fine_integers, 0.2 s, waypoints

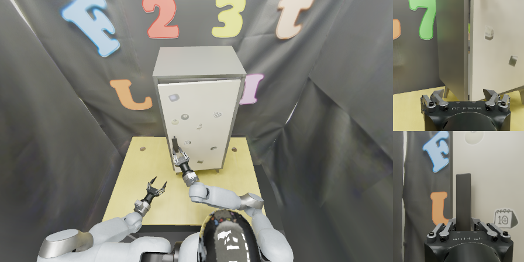R 528 192 497, 88 44 18, 45 -89 0, 29. L 447 306 239, 91 -39 -12, -39 -92 0, 81. Camera -40 72 1266, 67 -1 -74, -1 -100 0
52799,19228,49749,-17677,-4169,-21149,2933,44675,30588,23886,21326,-4343,18821,8125

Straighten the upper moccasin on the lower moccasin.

53755,18921,49569,-17875,-3898,-21373,0,44675,30587,23886,21322,-4346,18819,8190
